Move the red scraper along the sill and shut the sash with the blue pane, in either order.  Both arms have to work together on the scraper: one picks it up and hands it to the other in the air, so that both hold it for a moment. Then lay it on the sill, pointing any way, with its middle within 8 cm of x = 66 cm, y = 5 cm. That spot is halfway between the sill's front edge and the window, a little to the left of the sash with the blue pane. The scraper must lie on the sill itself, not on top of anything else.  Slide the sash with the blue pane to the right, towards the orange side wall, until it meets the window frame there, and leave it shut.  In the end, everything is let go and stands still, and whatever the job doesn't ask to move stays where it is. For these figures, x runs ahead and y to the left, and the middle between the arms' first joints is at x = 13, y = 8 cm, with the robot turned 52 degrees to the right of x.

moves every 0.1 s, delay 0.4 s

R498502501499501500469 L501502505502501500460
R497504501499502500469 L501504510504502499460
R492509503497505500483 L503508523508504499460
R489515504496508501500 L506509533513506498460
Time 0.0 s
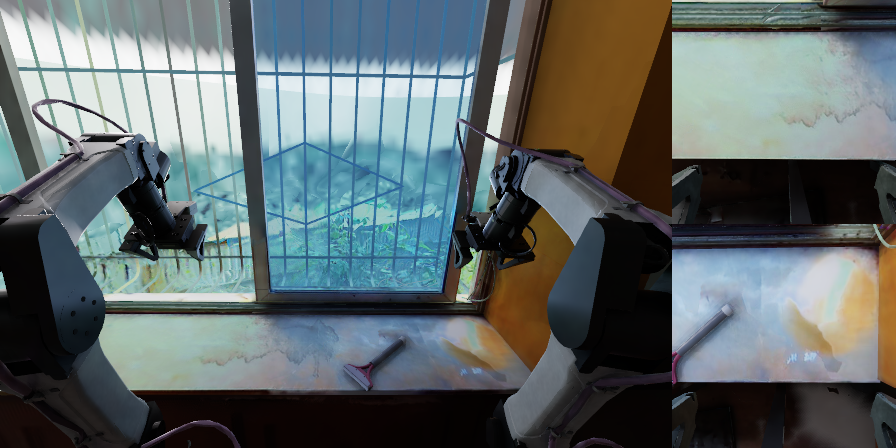C518 R580569384497590544600503501090 L419566379497588547600501504090

R486520506494511501500 L508509542517508497460
R486523508494514501500 L509506547520509497477
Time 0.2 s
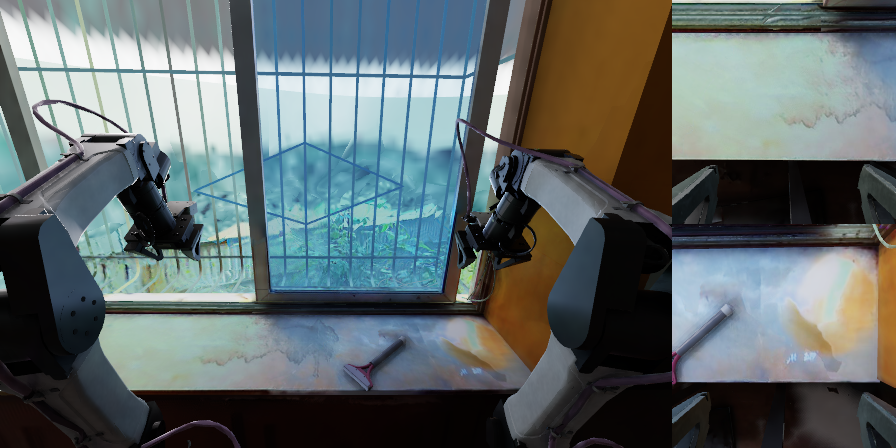C518 R580570384497590543600503501068 L419567380497588547600501504062

R486524509493516501500 L509502551522509497500
R486524509494517501500 L510501553523510497500
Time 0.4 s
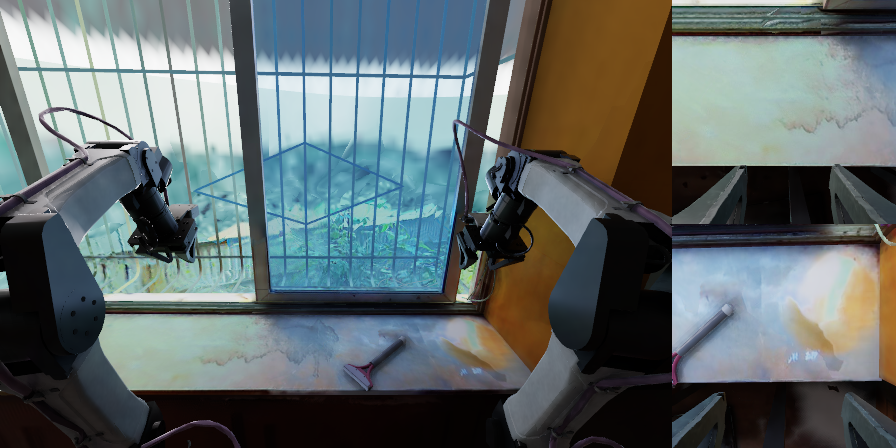C518 R578571384498591542600503499059 L419571383498587549600500503023

R487524509494518500500 L510502554523510497500
R486524509494518500500 L510503555523511497500
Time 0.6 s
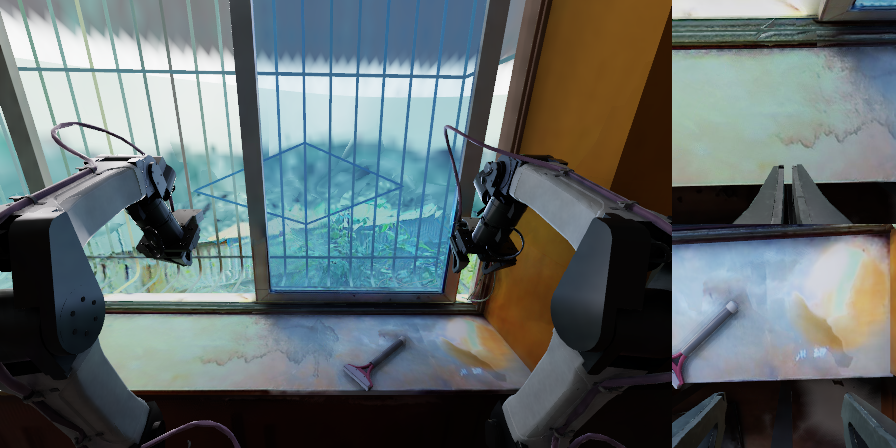C518 R576574385498592539600504496059 L420574387501585553600499501002

R486524509494519500500 L510503555523511497500
R486524508494519500500 L510501554524511497500
